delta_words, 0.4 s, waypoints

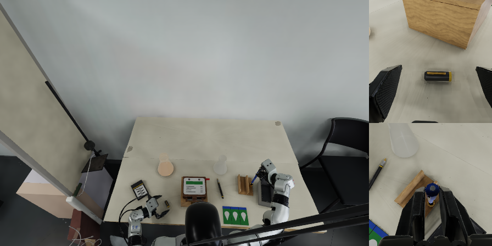R 394 906 467, -37 70 61, 86 1 51, 14. L -120 1036 357, 79 37 49, 52 3 -85, 83. Camera 1077, 0 73 68, 100 1 0

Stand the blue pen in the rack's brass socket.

R right 1 down 23 away 1 tipaway 0 close 14 L right 0
